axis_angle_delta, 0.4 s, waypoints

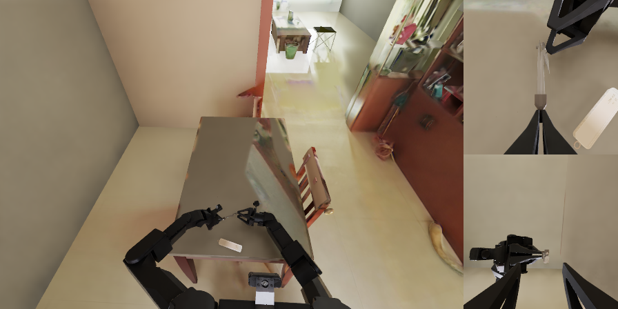R 532 82 106, 14 99 1, 2 0 -100, 45. L 494 189 110, 35 -62 -70, -87 -49 0, 3. Camera -79 79 1222, 70 5 -71, 6 -100 -1

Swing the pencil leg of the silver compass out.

right position: 0.3 1.4 -0.2; rotation: 0.36 0.84 -0.41 0.7; gripper: 4.6
left position: 0.0 0.0 -0.1; rotation: 0.53 0.84 -0.12 0.1; gripper: 0.0
